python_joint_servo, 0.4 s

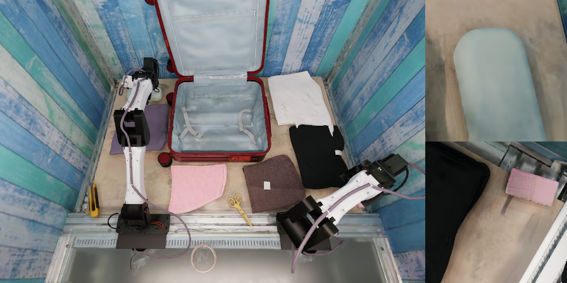R joints -59 52 44 -61 0 2, 98 -474 133, 17 -32 -93, -88 -47 0, 75. L joints -1 146 135 -50 -32 -80, 597 389 97, 42 54 -73, 90 -16 40, 91. Camera -170 18 947, 50 2 -87, 0 -100 -2
right.servo_j([-1.038, 0.901, 0.765, -1.059, 0.007, 0.041])
right.gripper.move(0.075)
left.servo_j([-0.017, 2.545, 2.359, -0.871, -0.565, -1.389])
left.gripper.move(0.091)

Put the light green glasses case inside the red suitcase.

right.servo_j([-1.049, 0.826, 0.491, -0.667, 0.109, 0.160])
right.gripper.move(0.074)
left.servo_j([-0.011, 2.680, 2.460, -0.798, -0.572, -1.354])
